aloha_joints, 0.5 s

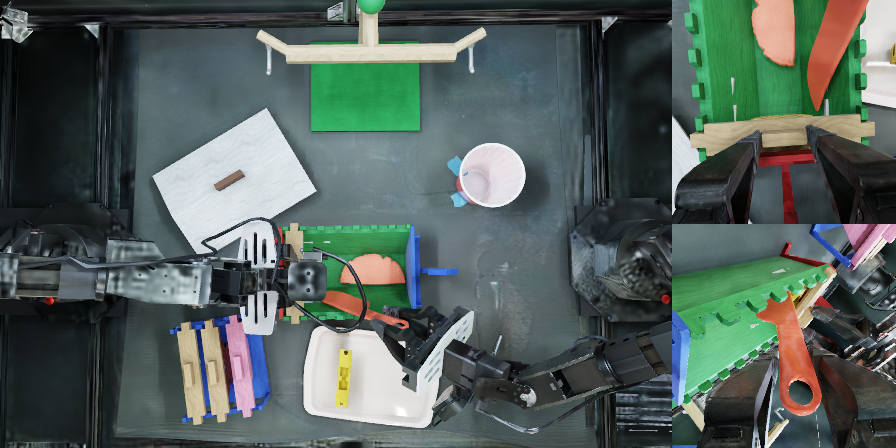R joints 32 0 40 -83 43 -13, -84 -50 138, 31 78 -54, -45 62 65, 21. L joints -4 -6 32 3 36 -7, -18 85 109, 0 -43 -90, -100 0 0, 33. Camera 5 0 900, 7 2 -100, -1 -100 -2
[-0.065, -0.100, 0.561, 0.050, 0.634, -0.117, 0.53, 0.551, 0.001, 0.692, -1.451, 0.757, -0.227, 0.34]

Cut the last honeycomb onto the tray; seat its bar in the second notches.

[-0.065, -0.100, 0.561, 0.050, 0.634, -0.117, 0.00, 0.532, 0.033, 0.643, -1.470, 0.737, -0.227, 0.00]
